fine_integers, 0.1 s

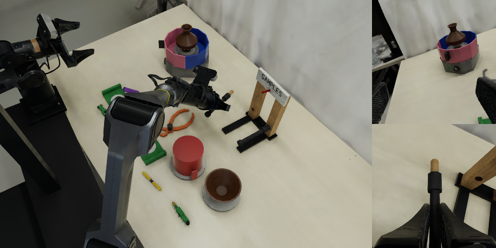R 464 -37 86, 71 3 -71, 32 -90 28, 11. L 180 310 214, 97 6 -22, 0 -96 -28, 100. Camera 48 -518 870, 30 48 -82, 85 -52 1
46369,-3699,8644,27090,6264,11337,1097,18038,31018,21361,-22746,2593,-18108,9960

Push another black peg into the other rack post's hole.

45965,-7040,8449,25517,4101,10691,0,18041,31008,21358,-22754,2585,-18115,9960
